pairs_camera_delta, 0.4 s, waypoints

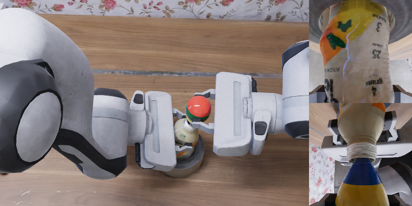R 96 16 780, -99 -5 16, -13 81 -58, 54. L 77 71 867, 96 12 24, -4 -83 55, 66. Camera 863, 0 -59 -81

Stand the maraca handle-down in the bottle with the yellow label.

R: position x=-1 y=+3 z=+5 rotation rx=+0.1 ry=-0.2 rz=+0.1 grip=-7 | L: position x=+0 y=+0 z=+0 rotation rx=+0.0 ry=-0.1 rz=+0.0 grip=-6
